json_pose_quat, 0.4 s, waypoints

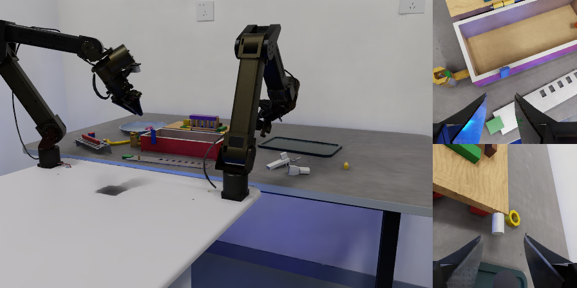R 473 -198 88, 51 70 -50, 71 -1 70, 41. L 199 117 152, 53 -21 -82, -36 -93 1, 28. Camera -817 -631 371, 88 40 -26, 41 -91 -1
{"right": {"position": [0.473, -0.198, 0.088], "rotation": [0.002, 0.508, 0.703, 0.498], "gripper": 0.041}, "left": {"position": [0.199, 0.117, 0.152], "rotation": [0.059, 0.939, -0.173, 0.292], "gripper": 0.028}}

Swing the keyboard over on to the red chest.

{"right": {"position": [0.477, -0.193, 0.085], "rotation": [-0.001, 0.505, 0.704, 0.499], "gripper": 0.034}, "left": {"position": [0.199, 0.118, 0.153], "rotation": [0.056, 0.938, -0.172, 0.295]}}
